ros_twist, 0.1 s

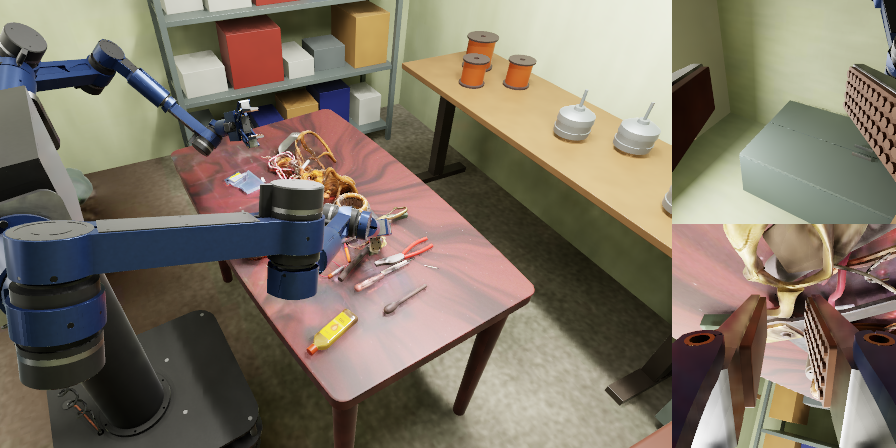R 715 -92 49, 52 50 -69, -81 54 -21, 18. L 479 141 353, 7 -89 45, -8 -46 -88, 59. Camera 120 -840 918, 39 64 -66, 85 -52 0

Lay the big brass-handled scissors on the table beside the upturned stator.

right_twist: {linear: {x: 0.007, y: 0.002, z: -0.014}, angular: {x: 0.00, y: 0.00, z: 0.00}}
right_gripper: {position: 0.018}
left_twist: {linear: {x: 0.000, y: 0.000, z: 0.000}, angular: {x: 0.00, y: 0.00, z: 0.00}}
left_gripper: {position: 0.060}
